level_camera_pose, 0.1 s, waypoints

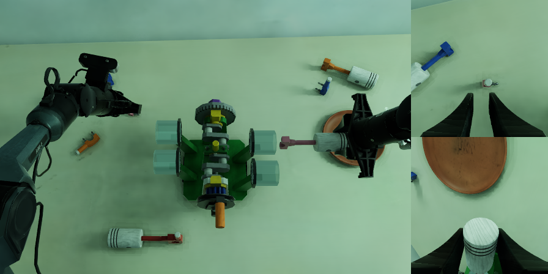R 279 734 347, -26 93 25, 0 26 -97, 39. L -216 752 460, 11 86 50, 97 1 -24, 21. Camera 855, -1 90 44, 100 1 0
R570683337474593525500526403039 L446688365511586550597501476021

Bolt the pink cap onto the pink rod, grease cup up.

R570684337474593525500525403000 L448689367513587548597500475021
